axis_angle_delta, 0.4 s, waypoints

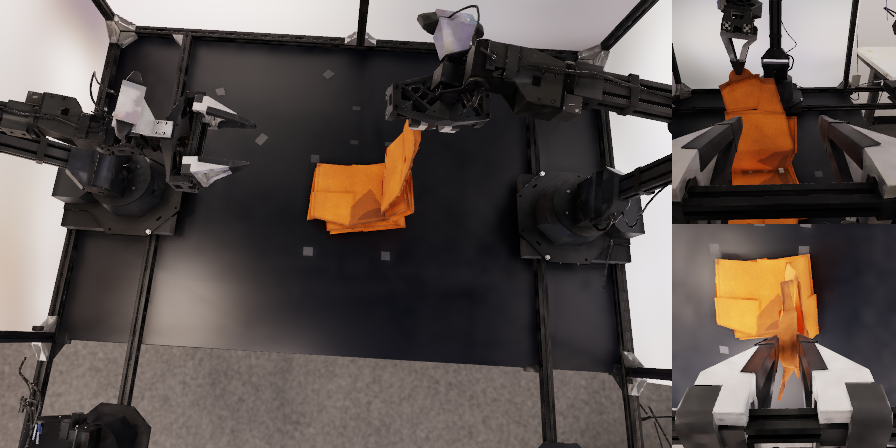R 72 -103 272, 14 17 -98, 7 -98 -17, 12. L -3 173 314, -3 -100 1, -100 3 0, 60. Camera -283 21 928, 26 1 -97, 6 -100 1

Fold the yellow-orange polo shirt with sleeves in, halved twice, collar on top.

right position: 1.4 -5.7 -2.1; rotation: -0.05 -0.02 1.00 6.7; gripper: 0.0
left position: 0.0 0.0 0.0; rotation: -0.51 -0.86 0.05 0.1
